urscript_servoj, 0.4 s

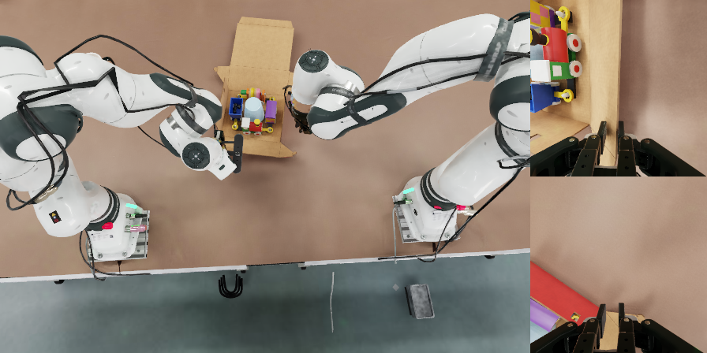R joints 39 3 20 -142 -1 146 124, 240 -116 121, 0 0 -100, -89 -45 0, 19. L joints -66 9 2 -152 83 160 -43, 209 158 45, 43 -7 -90, -89 16 -43, 18. Camera -255 16 1139, 31 0 -95, -6 -100 -1
servoj([0.6759, 0.0561, 0.3566, -2.4855, -0.0120, 2.5487, 2.1583]) # right
rq_move(199) # right
servoj([-1.1466, 0.1629, 0.0413, -2.6589, 1.4453, 2.7965, -0.7533]) # left
rq_move(203) # left

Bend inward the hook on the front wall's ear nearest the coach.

servoj([0.6757, 0.0672, 0.3569, -2.4763, -0.0116, 2.5474, 2.1554]) # right
rq_move(198) # right
servoj([-1.0668, 0.1452, 0.0263, -2.6696, 1.0462, 2.8855, -0.3034]) # left
rq_move(205) # left
